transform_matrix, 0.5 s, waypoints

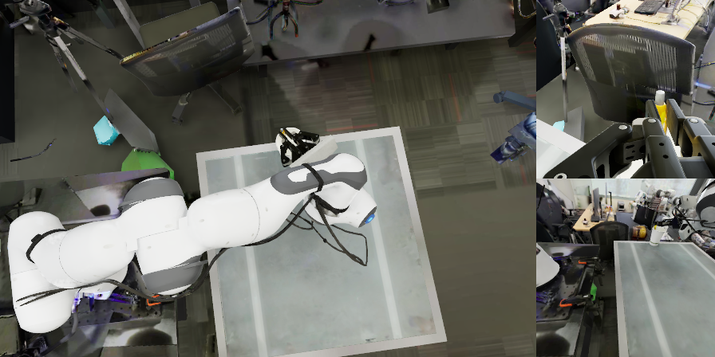R 578 305 140, -49 80 -36, 86 51 -3, 14. Camera 496 -25 1256, 2 18 -98, 99 -12 0
matrix: -0.157 0.860 -0.485 0.578 0.324 0.509 0.798 0.305 0.933 -0.032 -0.358 0.140; gripper: 0.014

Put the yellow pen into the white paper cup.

matrix: -0.181 0.865 -0.468 0.585 0.319 0.502 0.804 0.306 0.930 -0.004 -0.367 0.135; gripper: 0.000
